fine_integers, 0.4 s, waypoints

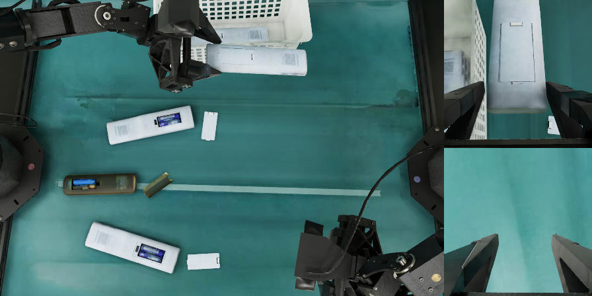R -172 -165 117, 6 30 -95, 98 -20 0, 39. L 172 21 183, 6 -77 -63, -100 -2 -7, 49. Camera -164 3 809, 26 0 -96, 1 -100 0
-17245,-16479,11743,-22654,-18532,-3484,3937,17245,2139,18329,17021,-17250,8842,4874

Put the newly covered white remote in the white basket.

-18184,-17275,11944,-22688,-18558,-3460,3992,28177,5614,17947,17314,-16218,8536,3848
